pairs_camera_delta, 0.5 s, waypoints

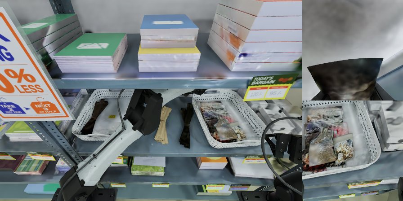R 412 117 407, 11 -11 99, 99 5 -10, 98. L 141 -95 723, -33 -23 92, 55 74 39, 38. Camera 550, -2 -75 -67

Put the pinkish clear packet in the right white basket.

R: position x=+0 y=+0 z=+0 rotation rx=-0.1 ry=+0.0 rz=+0.0 grip=+1 | L: position x=+89 y=-41 z=-32 rotation rx=+16.6 ry=+15.6 rz=-3.7 grip=-7
